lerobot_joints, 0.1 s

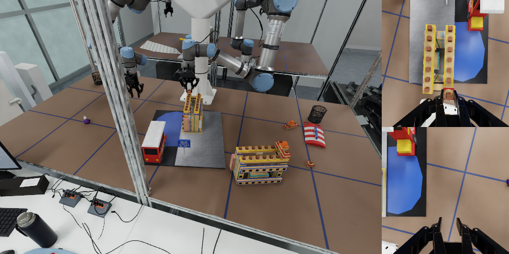R joints 43 -82 121 -92 117 45, 397 -354 154, 0 0 -100, 19 -98 0, 45. L joints -20 -140 -110 -63 -104 -90, 299 8 202, 0 0 -100, 20 -98 0, 30. Camera 1442 365 842, -75 -23 -62, -29 96 0
{"right_j1.pos": 42.5, "right_j2.pos": -82.3, "right_j3.pos": 120.7, "right_j4.pos": -92.1, "right_j5.pos": 117.3, "right_j6.pos": 44.7, "right_grip.pos": 51, "left_j1.pos": -20.1, "left_j2.pos": -140.5, "left_j3.pos": -110.2, "left_j4.pos": -63.5, "left_j5.pos": -103.6, "left_j6.pos": -89.8, "left_grip.pos": 35}

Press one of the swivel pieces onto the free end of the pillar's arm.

{"right_j1.pos": 42.5, "right_j2.pos": -82.3, "right_j3.pos": 120.7, "right_j4.pos": -92.1, "right_j5.pos": 117.3, "right_j6.pos": 44.7, "right_grip.pos": 51, "left_j1.pos": -20.0, "left_j2.pos": -140.5, "left_j3.pos": -110.0, "left_j4.pos": -63.7, "left_j5.pos": -103.6, "left_j6.pos": -89.9, "left_grip.pos": 0}
